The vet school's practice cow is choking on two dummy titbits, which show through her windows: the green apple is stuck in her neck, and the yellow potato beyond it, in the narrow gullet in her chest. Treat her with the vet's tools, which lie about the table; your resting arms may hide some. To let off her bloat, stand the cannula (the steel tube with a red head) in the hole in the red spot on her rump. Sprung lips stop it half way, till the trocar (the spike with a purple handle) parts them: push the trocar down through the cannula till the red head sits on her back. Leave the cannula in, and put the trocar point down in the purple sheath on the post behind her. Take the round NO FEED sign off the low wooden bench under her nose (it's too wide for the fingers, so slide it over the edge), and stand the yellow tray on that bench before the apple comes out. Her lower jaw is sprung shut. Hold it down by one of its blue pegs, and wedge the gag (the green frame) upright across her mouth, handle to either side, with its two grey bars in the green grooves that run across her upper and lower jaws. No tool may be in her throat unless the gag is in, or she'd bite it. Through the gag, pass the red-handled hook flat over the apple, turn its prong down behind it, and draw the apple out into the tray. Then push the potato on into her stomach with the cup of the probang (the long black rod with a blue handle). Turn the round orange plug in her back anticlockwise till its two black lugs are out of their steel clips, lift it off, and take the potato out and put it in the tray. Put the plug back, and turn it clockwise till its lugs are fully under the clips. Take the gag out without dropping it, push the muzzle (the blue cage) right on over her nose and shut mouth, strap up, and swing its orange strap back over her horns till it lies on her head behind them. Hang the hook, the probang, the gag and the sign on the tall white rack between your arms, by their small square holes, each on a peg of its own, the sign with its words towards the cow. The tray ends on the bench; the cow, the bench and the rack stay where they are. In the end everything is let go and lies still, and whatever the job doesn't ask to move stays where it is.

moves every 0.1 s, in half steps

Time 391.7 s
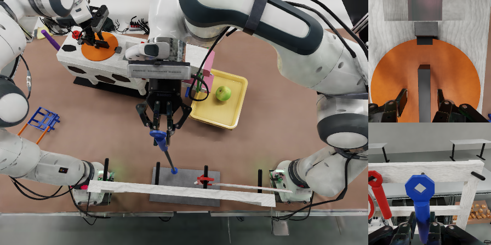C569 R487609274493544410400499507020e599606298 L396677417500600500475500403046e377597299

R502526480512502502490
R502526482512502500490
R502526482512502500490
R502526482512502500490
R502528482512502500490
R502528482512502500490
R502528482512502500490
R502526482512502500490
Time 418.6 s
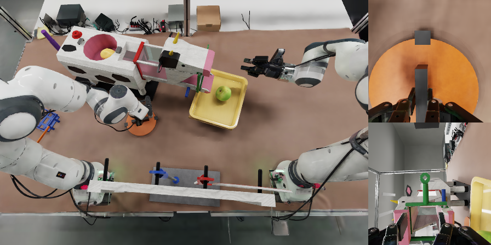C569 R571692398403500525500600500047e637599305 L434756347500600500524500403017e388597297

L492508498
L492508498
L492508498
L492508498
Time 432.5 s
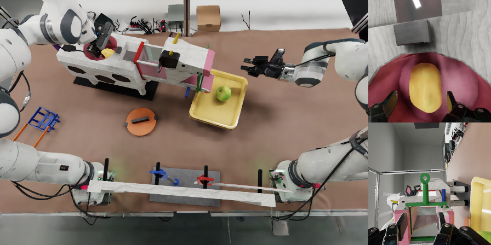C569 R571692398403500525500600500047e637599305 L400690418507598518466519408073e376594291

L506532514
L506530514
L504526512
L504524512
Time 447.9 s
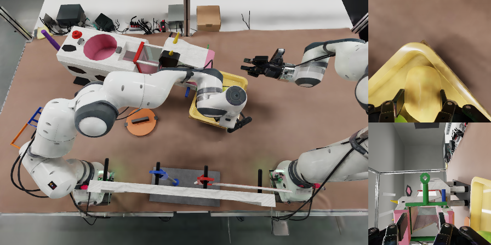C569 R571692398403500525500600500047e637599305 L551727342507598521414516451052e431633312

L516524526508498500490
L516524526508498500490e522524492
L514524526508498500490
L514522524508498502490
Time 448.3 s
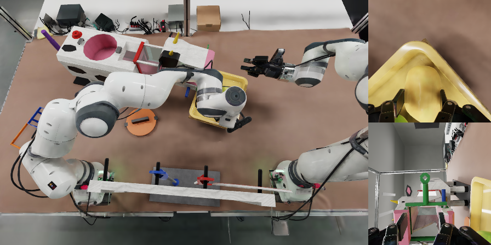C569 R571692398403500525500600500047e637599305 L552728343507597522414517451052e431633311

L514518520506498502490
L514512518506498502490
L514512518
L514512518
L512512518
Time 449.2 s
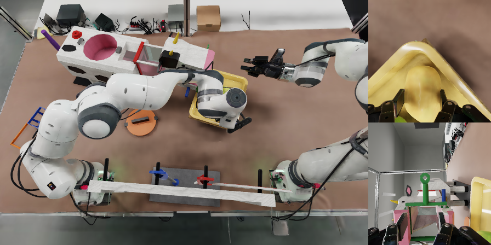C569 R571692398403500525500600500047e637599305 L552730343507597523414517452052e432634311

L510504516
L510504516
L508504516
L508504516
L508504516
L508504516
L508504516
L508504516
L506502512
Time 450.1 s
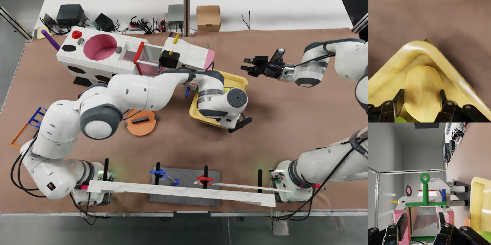C569 R571692398403500525500600500047e637599305 L553730344506597523414517451052e433635310

L504500510
L502498508
L500498508
L500498508
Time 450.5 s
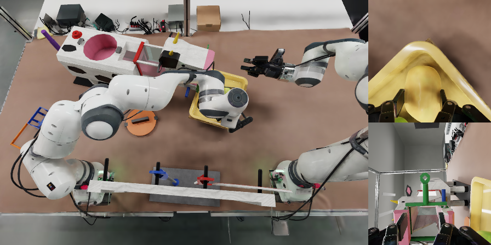C569 R571692398403500525500600500047e637599305 L553730344506597523415517451052e433636310

L498498508
L498498508502500500528
L498498508502500500528
L498498508502500500528
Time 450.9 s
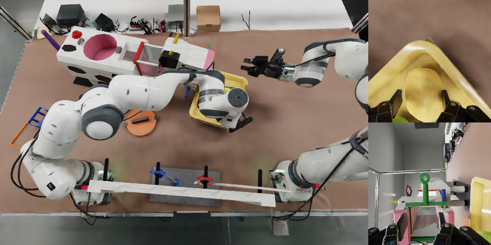C569 R571692398403500525500600500047e637599305 L553730344506597524415517451065e433636310

L498498506502500500521
L498498506502500500509
L498500504
L498500504
L498500504
L498500504
L498498504
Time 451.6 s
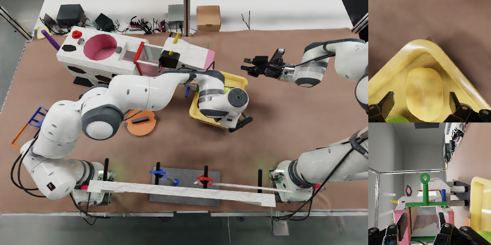C569 R571692398403500525500600500047e637599305 L553730345506597524415518451080e433636310

hold
hold
L496472490
L492446476
L486416460
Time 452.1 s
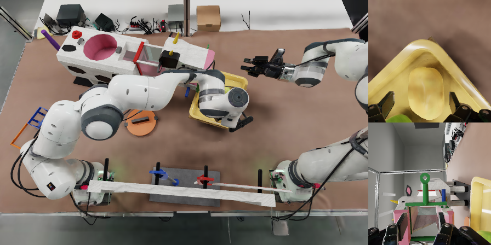C569 R571692398403500525500600500047e637599305 L554729345507597524415518451080e433635310

L478390448
L448384456498490502500
L420390466494480502500
L394430488488470502500
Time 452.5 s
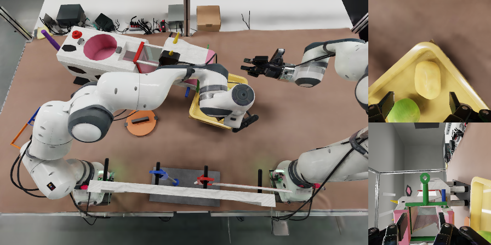C569 R571692398403500525500600500047e637599305 L552712340506596526416519448080e429627307

L378468505486464500500
L370498517484462500500
L398510506486472500500
L400514496486472498500
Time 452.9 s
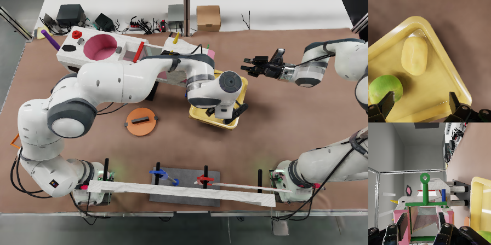C569 R571692398403500525500600500047e637599305 L539709346502597523424516437080e421619308

L400510486488468498500
L392508484488464498500
L382506483488462496500
L376504483488460496500
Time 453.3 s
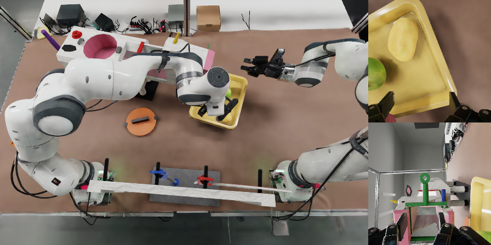C569 R571692398403500525500600500047e637599305 L527712347500598517436513424080e414613308

L370506483488458496500
L396502480492468498500
L398504480494470498500
L396506476494468496500
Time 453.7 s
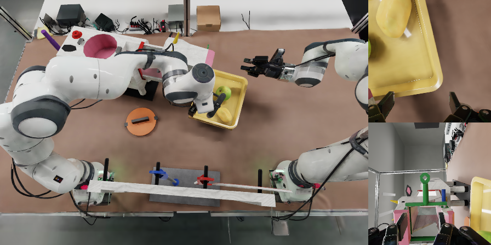C569 R571692398403500525500600500047e637599305 L514712348498599514448511415080e406607305

L386510475492464496500
L398508480494468496500
L392508484496468498480
L390510484496468496480
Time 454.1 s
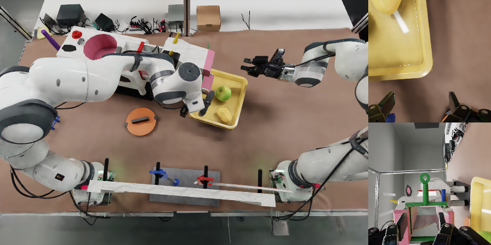C569 R571692398403500525500600500047e637599305 L504714348497599511458509410079e401603301

L386512481496466496481
L378514485496464496482
L374514487498464496485
L372514489498464496486
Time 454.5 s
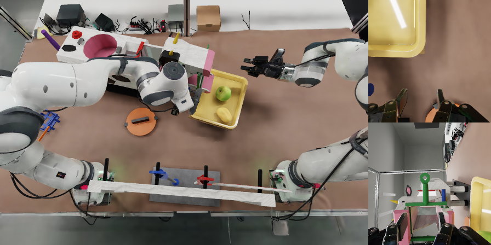C569 R571692398403500525500600500047e637599305 L489716347497600507472506404046e395598294

L396510492500470496500
L396510494500472498500
L392512496500472496500
L384516495500470496500
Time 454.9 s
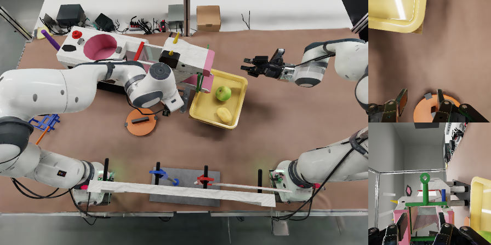C569 R571692398403500524500600500047e637599305 L478719347497600505484504401046e391595287

L398514498502474496500
L392514500502474496500
L390514498500474496500
L380518497500472496500
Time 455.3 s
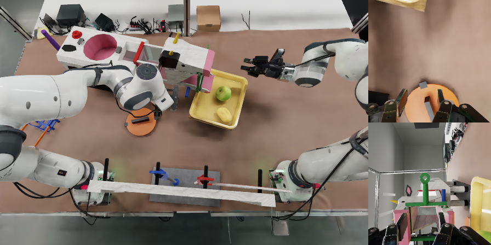C569 R571692398403500524500600500047e637599305 L466721347497600503494503400046e388593281

L396514500502476496500
L394514498502474496500
L392516494500472496500
L384518493500470494500
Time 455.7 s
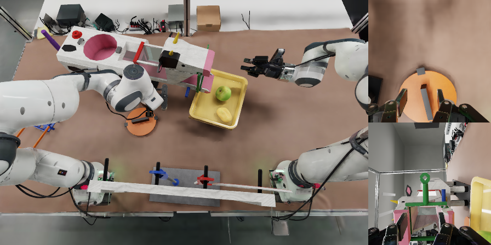C569 R571692398403500524500600500047e637599305 L454724348497600501505501400046e386592276

L400514496500474496500
L400524496502476496500
L408530492502476496500
L412534492502476494500
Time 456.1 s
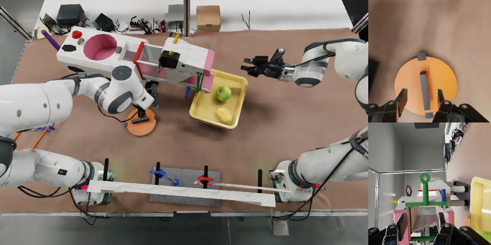C569 R571692398403500524500600500047e637599305 L444728348498600500514500401046e384592273

L418534492500478494500
L430524492502482496500
L448522494502486496500
L462522494504488496500
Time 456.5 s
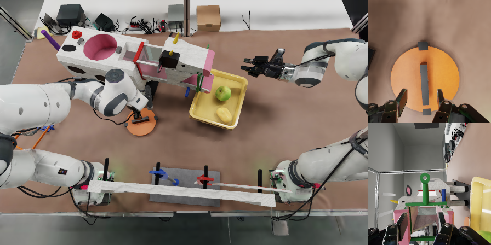C569 R571692398403500524500600500047e637599305 L437733348499600499519499402046e383592274

L470522494502490496500
L474526494502490498500
L476528494502490498500
L478530496500490498500
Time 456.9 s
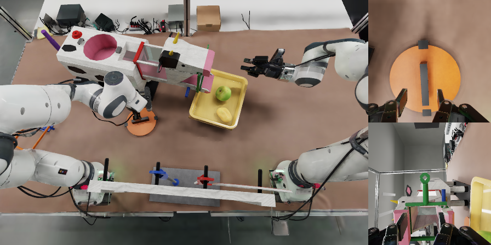C569 R571692398403500524500600500047e637599305 L436735347499600500519500402046e383592275

L478532496500492498500
L478530498500492498500
L478526498502492498500
L478520498502492500500
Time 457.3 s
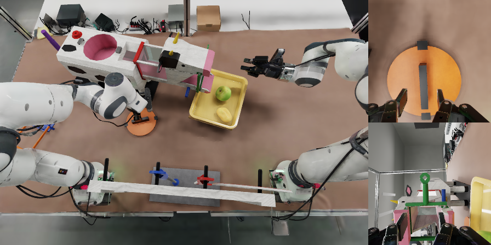C569 R571692398403500524500600500047e637599305 L436737347500600499520499402046e384592277

L476514498502492500500
L476510498502492500500
L476510498502492500500
L476510498502492500500
L476510498502492500500
L476510498502492500500
L476510498502492500500
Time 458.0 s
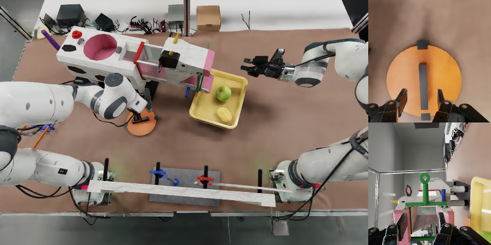C569 R571692398403500524500600500047e637599305 L436738347500600499521499402046e384592278

L478508498502492500500
L486504496
L494500496
L500496496
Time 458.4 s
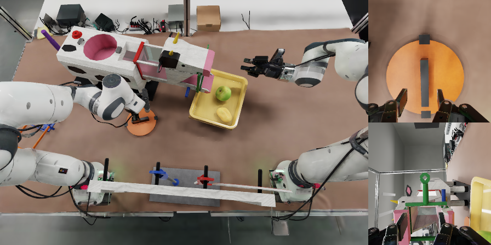C569 R571692398403500524500600500047e637599305 L433739347500600499523499403046e384592278

L502496498
L500496498
L500496498
L500496498
L500496498
L500496498
L498496498
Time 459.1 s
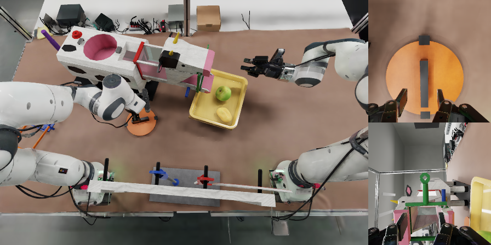C569 R571692398403500524500600500047e637599305 L434739347500600499523499403046e384592278

L498496498
L498496498
L498496498
L498496500
L498496500
L498524500
L498546502
L498550502500502502500
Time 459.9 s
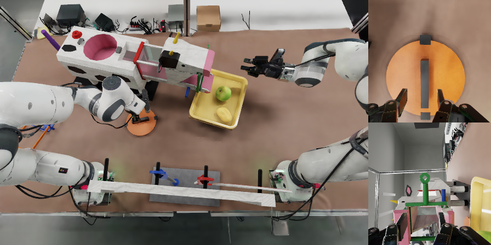C569 R571692398403500524500600500047e637599305 L433741347500600501524501403046e384593279

L500560502
L506560504
L508558504
L508552504
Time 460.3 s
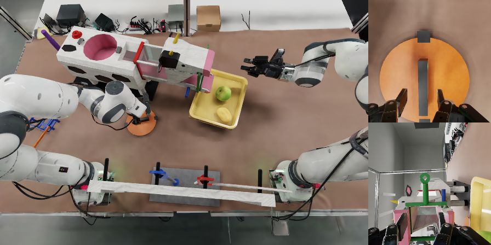C569 R571692398403500524500600500047e637599305 L433748346499600501524501403046e385594287

L506542508
L504534510
L504530514
L504530514
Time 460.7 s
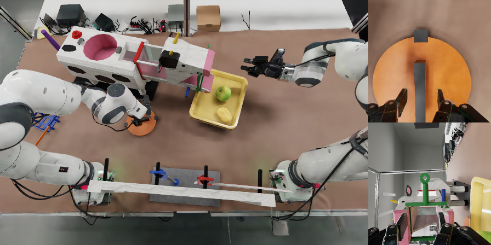C569 R571692398403500524500600500047e637599305 L433752346500600501524501403046e385595292

L506532514
L506532512
L508528510
L508522508
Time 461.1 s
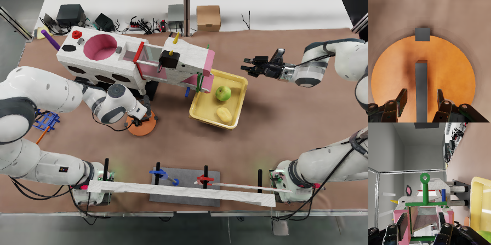C569 R571692398403500524500600500047e637599305 L432754346500600500524500403046e385596295

L510516508
L510514508
L508512508
L508512508
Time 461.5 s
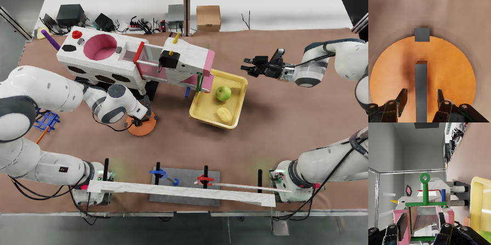C569 R571692398403500524500600500047e637599305 L432755346500600500524500403046e386597296

L508512508
L508512508
L508512508
L508512506
L506510504
